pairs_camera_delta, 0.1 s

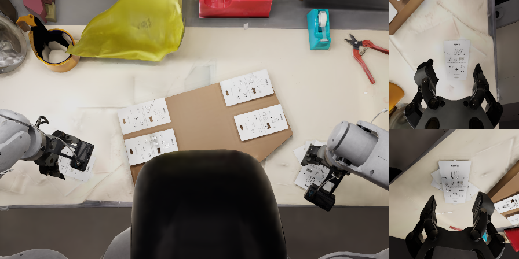R 331 95 1265, -4 26 96, -87 -48 9, 89. L -332 78 1271, 31 26 91, -30 94 -16, 87. Camera 1316, 0 -19 -98

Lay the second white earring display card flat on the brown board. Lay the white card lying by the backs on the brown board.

R: position x=+0 y=+4 z=+11 rotation rx=+0.5 ry=+0.0 rz=+0.0 grip=-6 | L: position x=+0 y=+5 z=+12 rotation rx=+0.0 ry=+0.1 rz=+0.1 grip=+1
